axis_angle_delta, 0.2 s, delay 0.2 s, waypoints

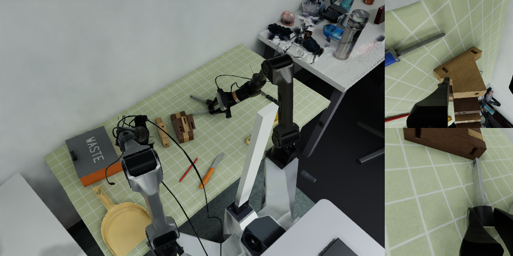R 365 -247 23, 50 57 -65, 87 -37 34, 28. L 386 87 112, 35 -59 -73, 71 -34 62, 86. Camera -321 443 1147, 47 -39 -79, -64 -77 0

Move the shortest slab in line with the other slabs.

right position: 0.0 0.0 0.1; rotation: 0.06 0.52 -0.85 0.2; gripper: 1.6
left position: -1.3 -2.8 -0.2; rotation: -0.73 0.65 -0.23 7.2; gripper: 8.7
